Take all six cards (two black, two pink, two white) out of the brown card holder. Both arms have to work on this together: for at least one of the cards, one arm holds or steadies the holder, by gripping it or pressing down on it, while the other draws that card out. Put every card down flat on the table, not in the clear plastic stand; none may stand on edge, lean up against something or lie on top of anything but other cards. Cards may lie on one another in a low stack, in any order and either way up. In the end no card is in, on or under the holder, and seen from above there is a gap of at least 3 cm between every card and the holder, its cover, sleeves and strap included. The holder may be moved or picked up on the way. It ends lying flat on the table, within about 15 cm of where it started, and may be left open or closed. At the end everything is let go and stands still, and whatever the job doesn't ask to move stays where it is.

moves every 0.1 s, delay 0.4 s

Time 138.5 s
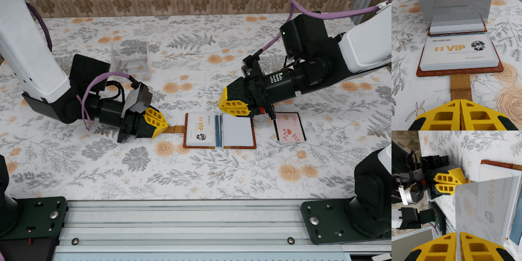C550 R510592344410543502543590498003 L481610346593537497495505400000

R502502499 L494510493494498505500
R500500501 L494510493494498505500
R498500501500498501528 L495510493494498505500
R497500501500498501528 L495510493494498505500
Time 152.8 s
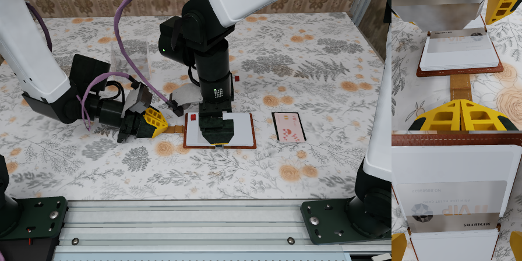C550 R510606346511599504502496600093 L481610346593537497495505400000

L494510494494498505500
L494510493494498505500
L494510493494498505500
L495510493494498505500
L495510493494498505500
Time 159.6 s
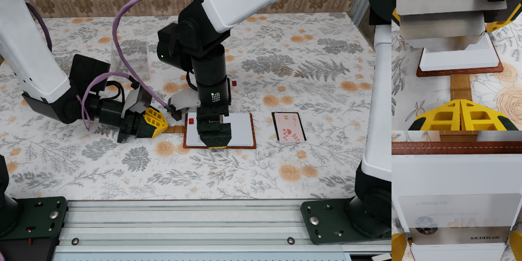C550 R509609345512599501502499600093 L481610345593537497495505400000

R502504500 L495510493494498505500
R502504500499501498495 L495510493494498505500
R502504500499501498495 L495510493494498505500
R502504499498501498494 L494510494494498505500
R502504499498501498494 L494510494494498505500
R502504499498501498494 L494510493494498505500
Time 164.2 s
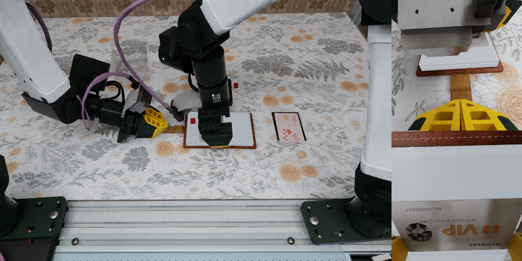C550 R510610346515599500504499600086 L481610345593537497495505400000

L495510493494498505500
L494510494494498505500
R499499500500500500507 L494510494494498505500
L494510493494498505500
L495510493494498505500
L495510493494498505500
L495510493494498505500
L494510493494498505500
L494510494494498505500
L494510494494498505500
L495510493494498505500
L495510493494498505500
L495510493494498505500
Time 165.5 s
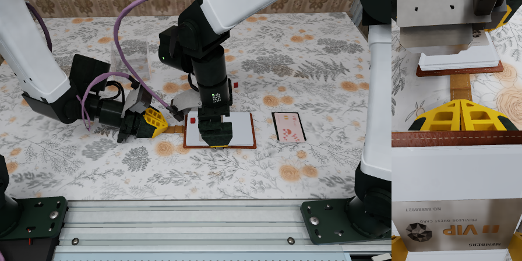C550 R510610346515599500504500600086 L481610345593537497495505400000

L494510494494498505500
L494510494494498505500
L494510493494498505500
L495510493494498505500
L495510493494498505500
L495510493494498505500
L494510493494498505500
R500500500500500501514 L494510493494498505500
R500501500500500501507 L494510494494498505500
R500501500500500500505 L495510494494498505500
L495510493494498505500
L495510493494498505500
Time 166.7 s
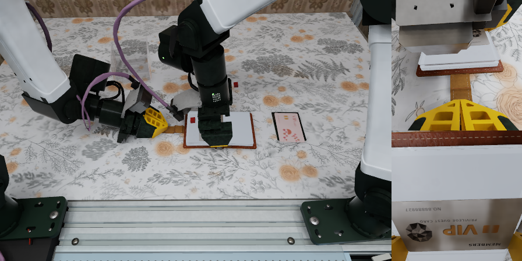C550 R510610346515599500504500600088 L481610345593537497495505400000

L494510493494498505500
L494510493494498505500
L494510494494498505500
L495510494494498505500
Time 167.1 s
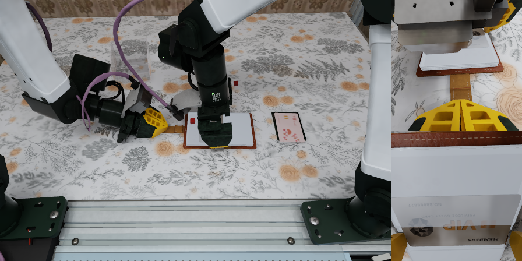C550 R510610346514599500504499600092 L481610345593537497495505400000

L495510493494498505500
L495510493494498505500
L494510493494498505500
L494510494494498505500
L494510494494498505500
L495510493494498505500
L495510493494498505500
L495510493494498505500
L494510494494498505500
L494510493494498505500
L494510493494498505500
L495510493494498505500
L495510493494498505500
L494510493494498505500
R500501500500500500495 L494510494494498505500
R500501500500500500495 L494510494494498505500
R500501499500500500494 L495510493494498505500
R501501500500500500494 L495510493494498505500
R501501500500500500494 L495510493494498505500
R501501501500500499494 L494510494494498505500
R501501500500499499495 L494510493494498505500
R501500500500499499495 L494510493494498505500
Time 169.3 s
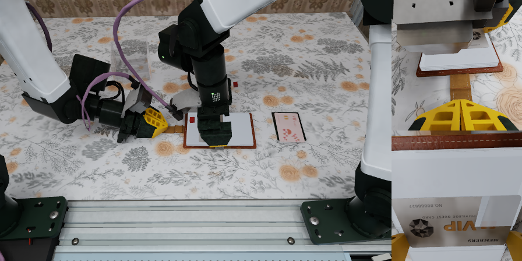C550 R510610346514599500504500600085 L481610345593537497495505400000

R501500500500500499507 L495510493494498505500
L495510494494498505500
L495510494494498505500
L494510493494498505500
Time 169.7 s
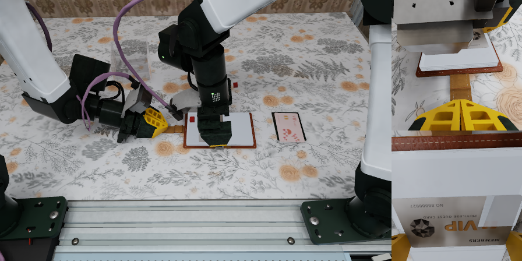C550 R510610346514599500504500600085 L481610345593537497495505400000

L494510493494498505500
L494510493494498505500
L495510493494498505500
L495510493494498505500
L495510494494498505500
L494510494494498505500
L494510493494498505500
L494510493494498505500
L495510493494498505500
R499499500500499500500 L495510493494498505500
R497498500501499501500 L495510493494498505500
R497495500 L494510494494498505500
R497492501502499502500 L494510494494498505500
R498488501503499504500 L494510493494498505500
R500483501504500505500 L495510493494498505500
R500483500504500505500 L495510493494498505500
R500484500504500504500 L495510493494498505500
R500488500503499503500 L494510494494498505500
R500491500502500502500 L494510494494498505500
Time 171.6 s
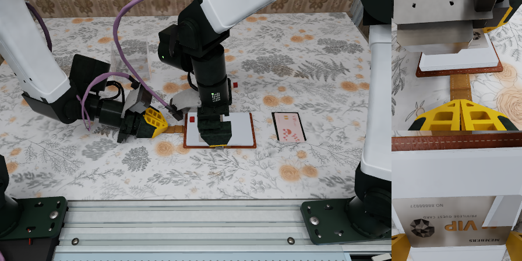C550 R510610346514599500504500600085 L481610345593537497495505400000

R501491500502500502500 L494510493494498505500
R501491500502500502500 L495510493494498505500
R501492499502499502500 L495510493494498505500
R501494499 L495510493494498505500
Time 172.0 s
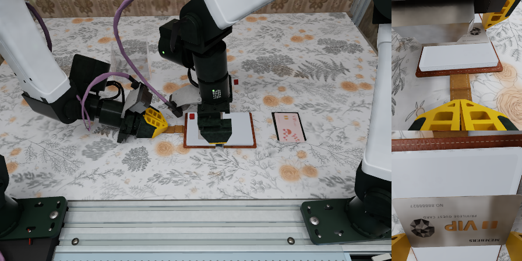C550 R509608346512599501504498600085 L481610345593537497495505400000

R501498499 L494510493494498505500
L494510494494498505500
R501502499 L495510494494498504500
R501502499 L495510493494498505500
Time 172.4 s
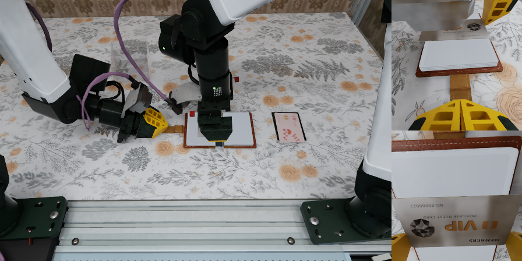C550 R509606346510599503504497600085 L481610345593537497495505400000

L495510493494498505500
L495510493494498505500
L494510494494498505500
R505497500498499498500 L494510494494498505500
R510493500496499495500 L494510494494498505500
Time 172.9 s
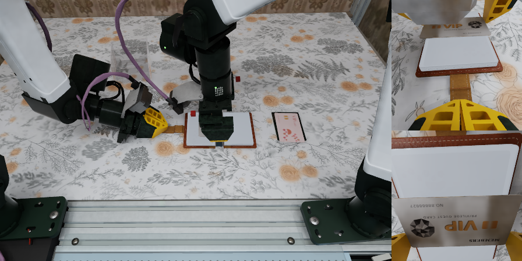C550 R509605346510599503504497600085 L481610345593537497495505400000

R527489499496499495500 L495510493494498505500
R540486501497499497500 L495510493494498505500
R560488504 L495510493494498505500
R573491503 L494510493494498505500
R577497504 L494510493494498505500
R574500506501496499500 L494510494494498505500
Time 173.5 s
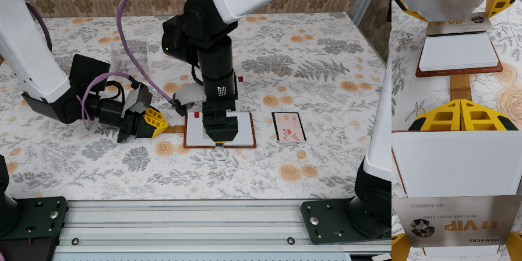C550 R514604345513599500503500600085 L481610345593537497495505400000

R564506507502494500500 L495509494494498504500
R555511508503493501500 L495510493494498505500
R534515509503493501500 L495510493494498505500
R519517510503494501500 L495510493494498505500
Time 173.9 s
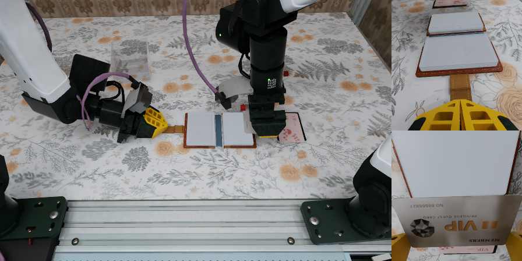C550 R537602344514599497507502600085 L481610345593537497495505400000

R505515512504494501500 L494510494494498505500
R501513511504496501500 L494510494494498505500
R501511509503498501500 L494510493494498505500
R501510508 L495510493494498505500
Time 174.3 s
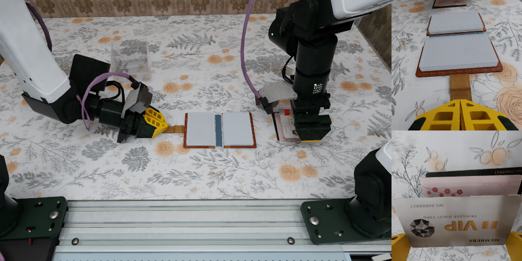C550 R555606343515599496506503600085 L481610345593537497495505400000

R501508507 L495510493494498505500
R501507506 L495510493494498504500
R502506504500500500514 L494510493494498505500
R502506504499500500509 L495510494494498505500
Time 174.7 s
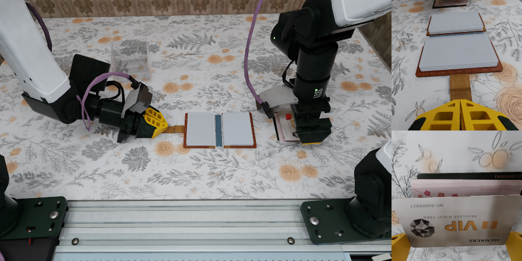C550 R555608345514599500502500600085 L481610345593537497495505400000

R502506503499501500506 L495509494494498504500
R502505503 L495510493494498504500
R500502503 L494510493494498505500
R500501502 L495509494494498504500
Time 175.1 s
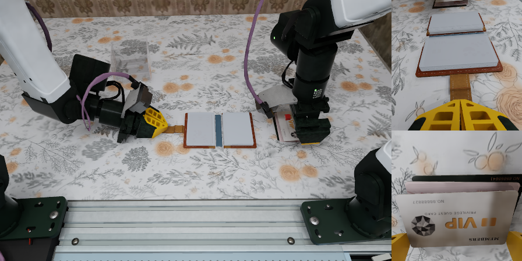C550 R555608345514599500502499600090 L481610345593537497495505400000

R498489501 L495509494494498504500
R498478500 L495509494494498504500
R486475500502524501495 L495509494494498504500
R475473499505549503495 L495509494494498504500
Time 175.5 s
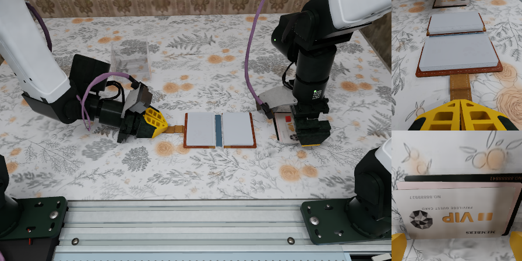C550 R555610346514599499502500600093 L481610345593537497495505400000

R462475496507570504494 L495509493494498504500
R454477492506581506494 L495509493494498504500
R443479490506588507494 L495509494494498504500
R435481490505594508494 L496509494494498504500
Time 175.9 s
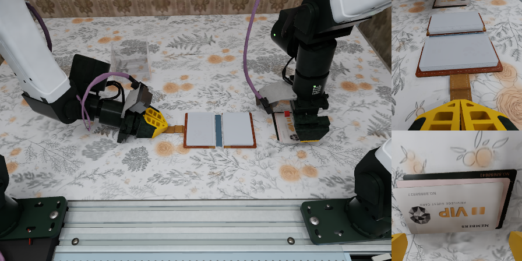C550 R553606348514599500517498599088 L481610345593537497495505400000

R424486490504591508494 L496509494494498504500
R415490489503589508494 L496509494494498504500
R410496489502571507494 L495509494494498504500
R409502489501553505494 L495509494494498504500
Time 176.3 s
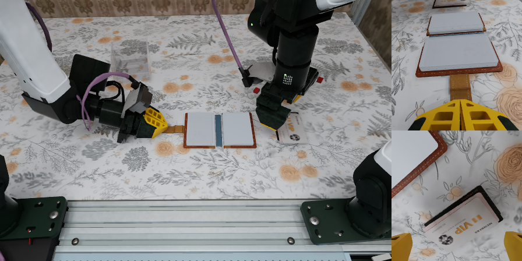C550 R542601348510599502567492573081 L481610345593537497495505400000

R417507490499537504494 L495509494494498504500
R434509492499525503494 L495509494494498504500
R452508495499517502494 L495509494494498504500
R458506497499512502494 L495509494494498504500
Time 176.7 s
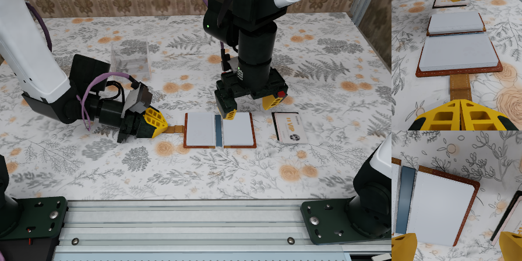C550 R521600347506600503597494523073 L481610345593537497495505400000

R467506497499508502494 L495509493494498504500
R477507497498505501494 L495509493494498504500
R484507498498504500494 L496509494494498504500
R484507499498503500494 L496509494494498504500
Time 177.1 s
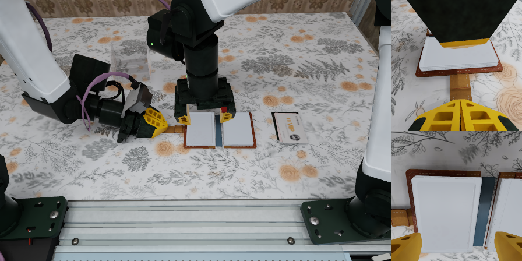C550 R501604345505600502600495503064 L481610345593537497495505400000

R486504499499502500494 L496509494494498504500
R489500496499502501494 L495509494494498504500
R491497495499502501494 L495509494494498504500
R491496495499502502494 L495509494494498504500
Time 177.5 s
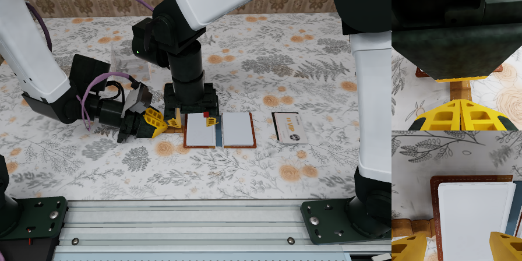C550 R495608346506600501600494499054 L481610345593537497495505400000

R491496495499502502494 L495509494494498504500
R491496495499502502494 L495509494494498504500
R493497496499501501494 L495509494494498504500
R496499497499501500494 L495509493494498504500
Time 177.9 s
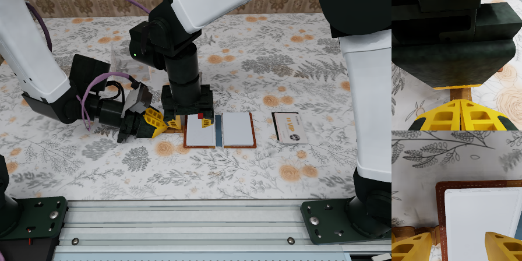C550 R494609346506600500600494499047 L481610345593537497495505400000

R500500498499501499494 L495509493494498504500
R503502498499501499494 L496509494494498504500
R504501497499500498494 L496509494494498504500
R503501498499500499494 L496509494494498504500
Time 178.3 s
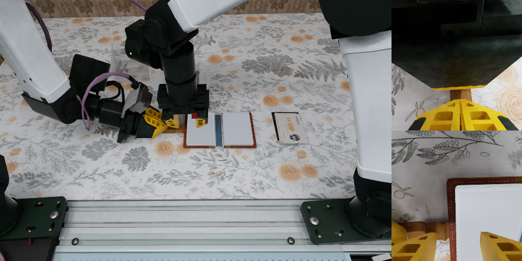C550 R492608346504600501600496498037 L481610345593537497495505400000

R503501498499500499494 L495509494494498504500
R502501499499499499494 L495509494494498504500
R502501499499499499494 L495509494494498504500
R502501499500500499494 L495509494494498504500
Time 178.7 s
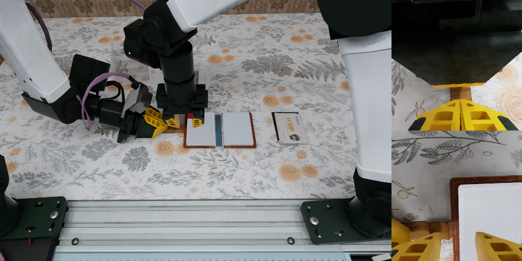C550 R492608346504600501600496497028 L481610345593537497495505400000

R501500500500500500494 L495509494494498504500
R500500500500499500494 L495509494494498504500
R500500500500499500494 L495509494494498504500
L495509493494498504500
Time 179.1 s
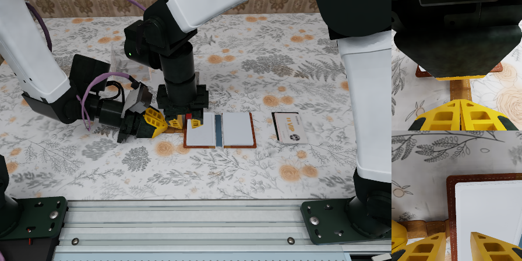C550 R492608345505600500600495497019 L481610345593537497495505400000

L495509493494498504500
L496509494494498504500
L496509494494498504500
R500503500 L496509494494498504500
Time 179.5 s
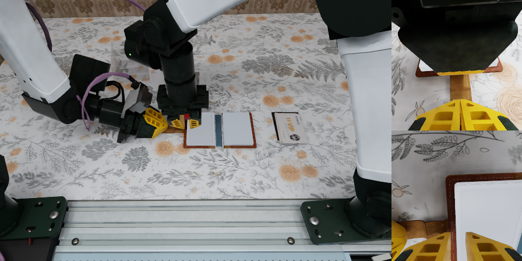C550 R492608345505600500600495497012 L481610345593537497495505400000

R500506500499500499500 L495509494494498504500
R500506500 L495509494494498504500
R500505501 L495509494494498504500
R499502501 L495509494494498504500
R499502501 L495509494494498504500
R499502501500500500494 L495509494494498505500
R499502501500500500494 L495509494494498504500
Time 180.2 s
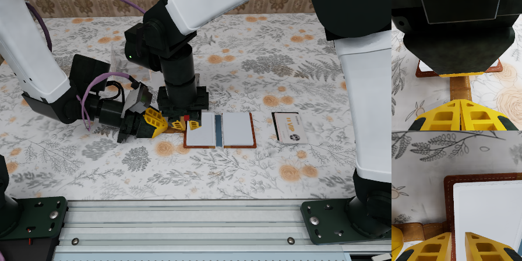C550 R493609345506600499600494497012 L481610345593537497495505400000

R499502502 L495510493494498505500
R500502501 L495510493494498505500
R500502501 L495510493494498505500
R500502501 L495510494494498505500
R497500501501499503500 L495510494494498505500
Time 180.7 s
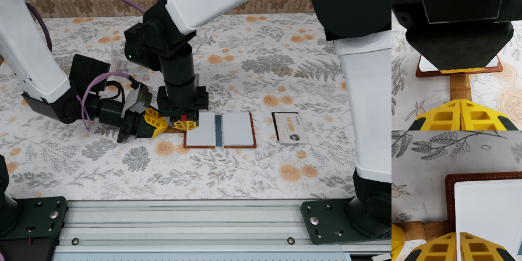C550 R492609345506600499600494497003 L481610345593537497495505400000

R495497502501497506500 L494510494494498505500
R493493502501497511500 L494510493494498505500
R492490503502498514500 L494510493494498505500
R498485500501499518500 L495510493494498505500
R504480500501500521500 L495510493494498505500
R503480500501500517500 L495510493494498505500
R503481500501500511500 L494510494494498505500
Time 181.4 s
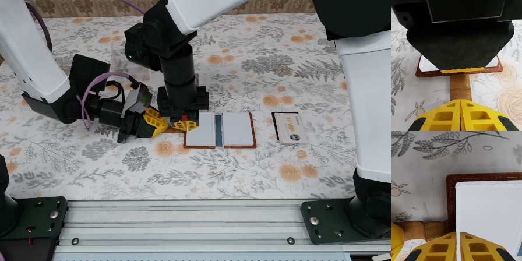C550 R492609345504600499600496499003 L481610345593537497495505400000

R503486499501499505500 L494510494494498505500
R503488500501499504500 L494510493494498505500
R503488500501500503500 L495510493494498505500
R503487500501500503500 L495510493494498505500
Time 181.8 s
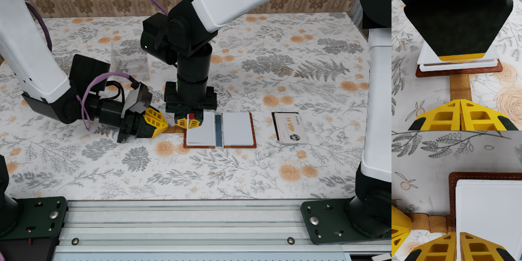C550 R492608345489599499599511498003 L481610345593537497495505400000

R503488500501500503500 L495510494494498505500
R503490500 L494510494494498505500
R503495500 L494510493494498505500
R502499501 L494510493494498505500
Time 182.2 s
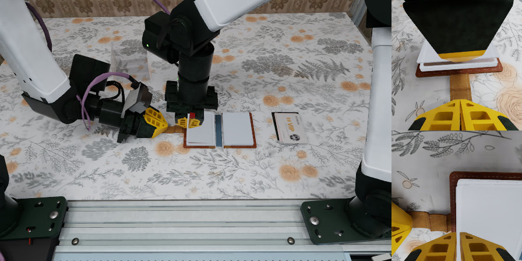C550 R492607345487599499599513499003 L481610345593537497495505400000

L495510493494498505500
L495510493494498505500
L495510493494498505500
R494491502501498514500 L494510494494498505500
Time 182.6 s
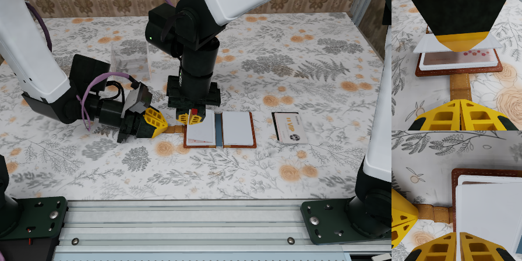C550 R493604345484599500599516499003 L481610345593537497495505400000

R487481503502496530500 L495510494494498505500
R490473503502496540500 L494510494494498505500
R492469503502495543500 L495510493494498505500
R495470503503494544500 L494510493494498505500
R498471503504494545500 L495510493494498505500
R501474502504494543500 L494510494494498505500
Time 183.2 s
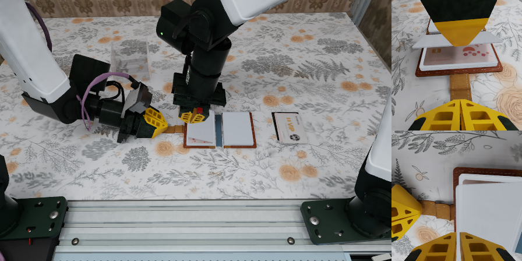C550 R494601345466594500594534499003 L481610345593537497495505400000

R503477501505494540500 L494510494494498505500
R506482500504494535500 L494510493494498505500
R510486499504495532500 L495510493494498505500
R513491498503496526500 L495510493494498505500
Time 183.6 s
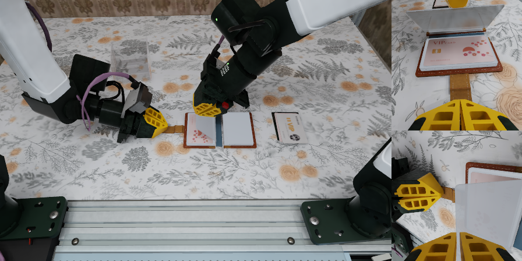C550 R499595345433574500574567499003 L481610345593537497495505400000

R516495497503497520500 L495510493494498505500
R517500496502497513500 L494510494494498505500
R517504495501498509500 L494510494494498505500
R516506496500498506500 L494510493494498505500
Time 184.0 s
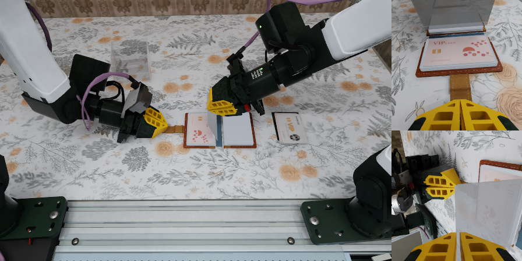C550 R505592345413550500550587499003 L481610345593537497495505400000

R514507496499499504500 L495510493494498505500
R510506497 L495510493494498505500
R506505497498499501500 L495510493494498505500
R503503498 L494510494494498505500
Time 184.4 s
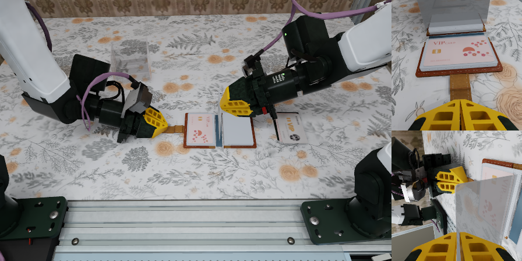C550 R511592345408540501540592499002 L481610345593537497495505400000

R501501500499499501500 L494510494494498505500
R499499502501499501528 L494510493494498505500
R498498503502498502528 L495510493494498505500
R497497504503498502516 L495510493494498505500
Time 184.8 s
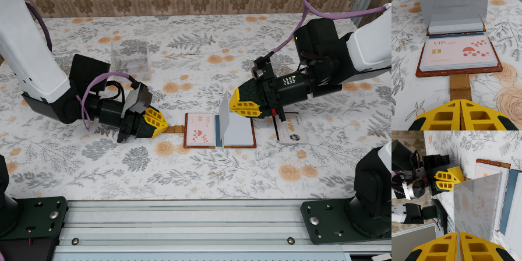C550 R515593344408539501539592497002 L481610345593537497495505400000

R497497504503498502500 L495510494494498505500
R497496505503499502500 L494510494494498505500
R497496505503499502500 L494510493494498505500
R504505500498500487520 L494510493494498505500
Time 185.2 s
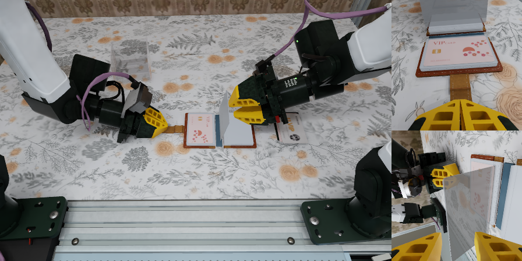C550 R515593343408540501540591496029 L481610345593537497495505400000

R512514495494501472520 L495510493494498505500
R514513497495502460511 L495510493494498505500
R513509495497502453500 L495510493494498505500
R511507496499501452500 L494510494494498505500
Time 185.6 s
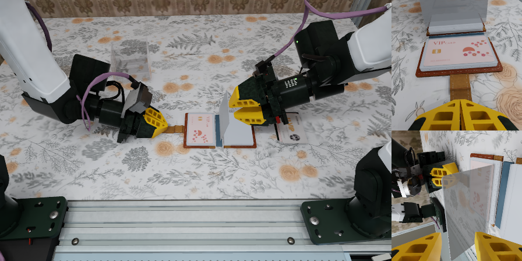C550 R515593343409541500541591495034 L481610345593537497495505400000

R512508498500502452500 L494510494494498505500
R517513499500503455500 L494510494494498505500
R520517499500503457500 L495510493494498505500
R529522499499503462500 L495510493494498505500
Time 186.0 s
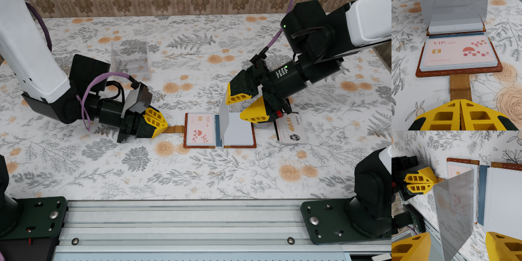C550 R516594344430572499572570497049 L481610345593537497495505400000

R534522500499503466500 L495510493494498505500
R538522501500503471500 L494510493494498505500
R537522502501503474500 L494510494494498505500
R533521499500502478500 L494510494494498505500
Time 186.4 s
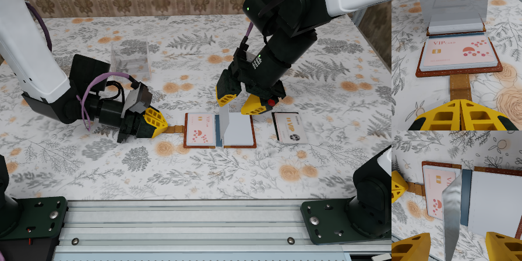C550 R517596345461592500592539502049 L481610345593537497495505400000

R531520497499501480500 L495510493494498505500
R524510493497501484500 L495510493494498505500
R519501489496502488500 L495510493494498505500
R508487489496503491500 L494510494494498505500
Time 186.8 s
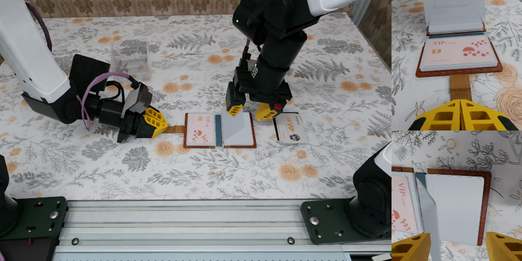C550 R524601345480598500598520500049 L481610345593537497495505400000

R499476494498505492500 L494510494494498505500
R475473500501505493460 L494510493494498505500
R458477502502506493460 L495510493494498505500
R445494500501505491469 L495510493494498505500
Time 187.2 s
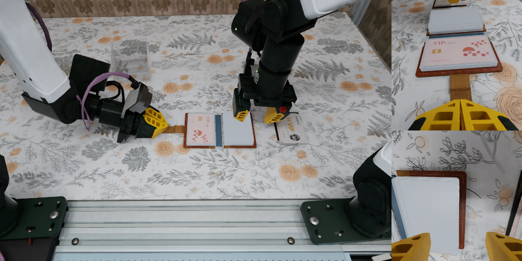C550 R529603344490599498599510499049 L481610345593537497495505400000

R442509500500506490491 L495510493494498505500
R446523499501506490500 L494510494494498505500
R451529500502505491500 L494510494494498505500
R468527501502505492500 L494510493494498505500
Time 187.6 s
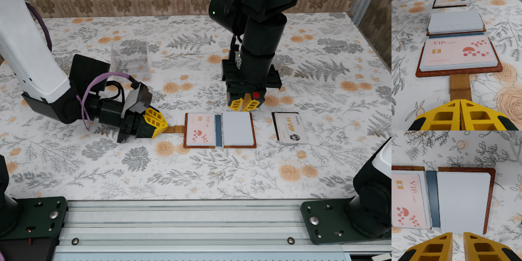C550 R514595346490600500600510501001 L481610345593537497495505400000

R480524503502505494500 L495510493494498505500
R492514505503505496500 L495510493494498505500
R496507505504504497500 L495510493494498505500
R497503505505503498500 L494510494494498505500
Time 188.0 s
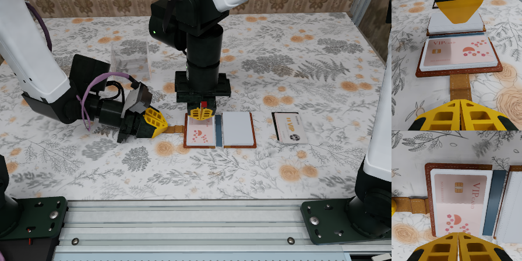C550 R498602344496600497600504502000 L481610345593537497495505400000

R498502504504503497500 L494510494494498505500
R498502504504503497500 L494510494494498505500
R499502504504503497500 L495510493494498505500
R500503502503502497500 L495510493494498505500
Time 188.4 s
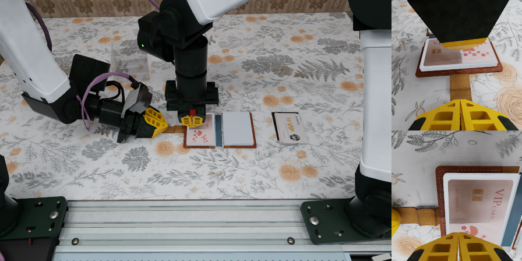C550 R495606344498600496600502500000 L481610345593537497495505400000

R501503501502501498500 L495510493494498505500
R500503501 L494510494494498505500
L494510494494498505500
L494510493494498505500
